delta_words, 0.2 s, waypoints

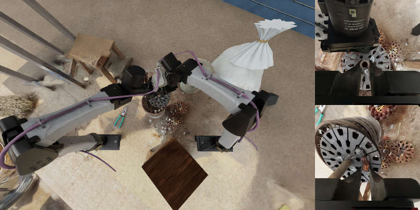R 51 541 214, -35 93 8, 84 27 47, 17. L 11 480 195, 81 53 25, 29 0 -96, 15. Camera 884, 0 97 24, 100 0 0

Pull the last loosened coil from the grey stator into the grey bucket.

R right 1 down 3 away 1 tipaway 0 close 1 L left 2 down 5 near 1 tipleft 1 close 15
